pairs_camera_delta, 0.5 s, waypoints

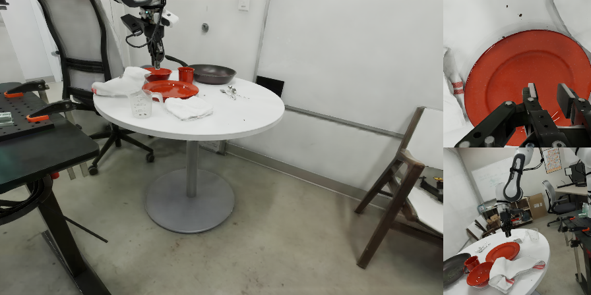R -274 -346 909, -16 70 70, -54 -65 53, 29. Camera 350, 10 -85 -52

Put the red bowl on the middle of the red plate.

position x=-1 y=-66 z=+168 rotation rx=+12.2 ry=-14.7 rz=-4.8 grip=-1
